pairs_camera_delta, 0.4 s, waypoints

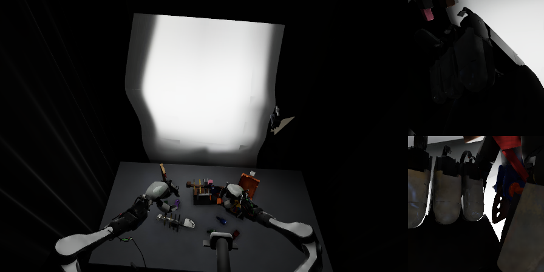R 94 363 1199, -88 34 33, 1 71 -70, 23, tips 31 100 74, 33 50 79, 25 75 10, 40 75 -2, 55 74 -17. L -131 306 1007, 95 29 12, 19 -84 51, 38, tips 34 -106 71, 35 -41 73, 16 -73 11, 30 -72 -4, 44 -72 -18. Camera 1166, 3 -68 -73

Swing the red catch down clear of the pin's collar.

R: position x=+0 y=+0 z=+0 grip=+16 thumb thumb_x=+0 thumb_y=+3 thumb_z=+1 index index_x=+0 index_y=-2 index_z=+1 | L: position x=+19 y=-10 z=+12 rotation rx=-2.5 ry=-0.3 rz=+5.8 grip=+4 thumb thumb_x=+0 thumb_y=+1 thumb_z=+0 index index_x=+0 index_y=-1 index_z=+0
